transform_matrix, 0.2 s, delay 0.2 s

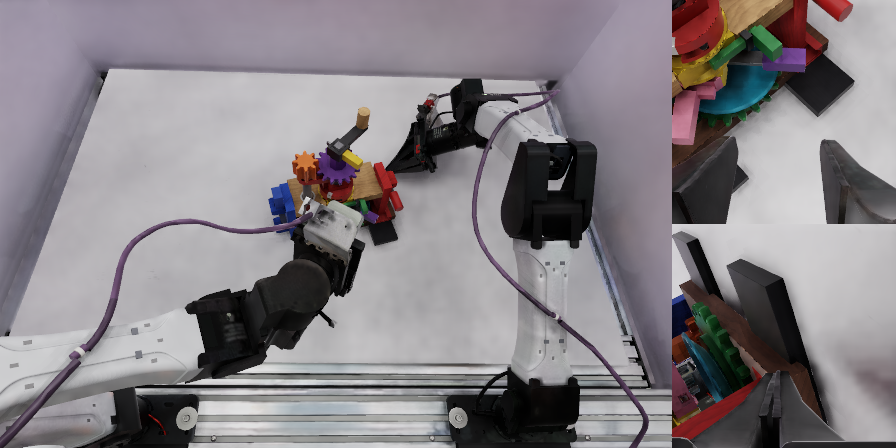R 483 -139 32, 7 83 -55, -11 -54 -83, 0. L 241 -27 177, 85 -47 -24, -47 -88 3, 38. Camera -2 3 704, 46 -3 -89, 0 -100 3
right matrix: 0.992 -0.109 0.069 0.483 -0.118 -0.541 0.833 -0.139 -0.054 -0.834 -0.549 0.032; gripper: 0.000
left matrix: 0.225 -0.473 0.852 0.241 -0.090 -0.880 -0.466 -0.027 0.970 0.028 -0.240 0.177; gripper: 0.038

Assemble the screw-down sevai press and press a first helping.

right matrix: 0.993 -0.045 0.109 0.493 -0.116 -0.518 0.847 -0.138 0.019 -0.854 -0.520 0.058
left matrix: 0.167 -0.336 0.927 0.261 -0.053 -0.942 -0.332 -0.002 0.985 0.006 -0.175 0.177; gripper: 0.036
